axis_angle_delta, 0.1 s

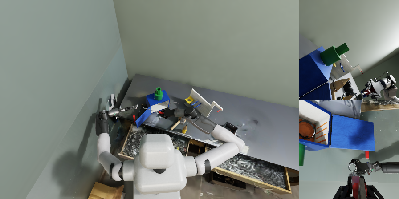R 434 -58 255, 36 78 -51, -91 42 0, 18. L 522 143 227, 22 -98 1, -47 -10 88, 37. Camera -161 42 1340, 56 -2 -83, -6 -100 -2

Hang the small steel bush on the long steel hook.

right position: 0.0 0.0 0.0; gripper: 0.0
left position: -0.9 -1.7 1.4; rotation: -0.96 0.27 -0.05 9.5; gripper: 0.0
